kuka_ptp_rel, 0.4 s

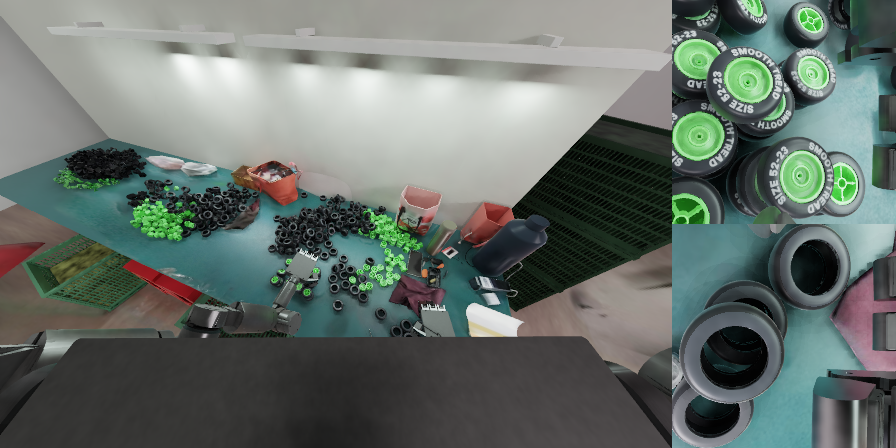R joints -124 88 -128 73 54 62 119, 268 -372 47, 0 1 -100, -77 64 0, 55, tips -59 -59 141, -73 -122 139, -49 -141 138, -6 -90 64. L joints -103 -111 -166 -4 -93 -65 36, 483 119 102, 0 0 -100, 100 8 0, 53, tips -58 80 131, -65 138 125, -45 167 129, -11 105 32. Torso joints 189. Base. Camera 59 -1 922, 66 -1 -75, 0 -100 0

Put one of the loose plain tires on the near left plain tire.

R: PTP_REL {A1 -0.66, A2 -0.27, A3 0.04, A4 1.62, A5 0.25, A6 -0.53, A7 -0.91}
R: GRIP(56.8)
L: PTP_REL {A1 -0.04, A2 -0.06, A3 0.00, A4 0.00, A5 -0.04, A6 0.16, A7 0.08}
L: GRIP(56.8)
SET_torso({t1 -5.9})
